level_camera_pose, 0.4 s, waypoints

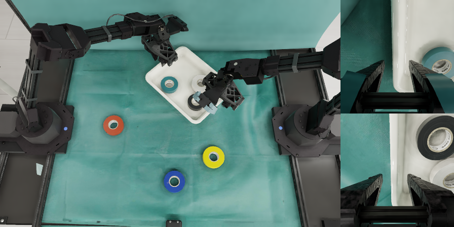R 188 831 397, 2 100 0, -71 1 71, 39. L -37 825 569, 1 100 0, 71 -1 -71, 37. Camera 888, 0 92 38, 100 -1 0
R547708349502600500429501571039 L491706392501600500571499429037

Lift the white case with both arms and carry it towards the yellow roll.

R547715350502600500430501571039 L490715391501600500571499429039
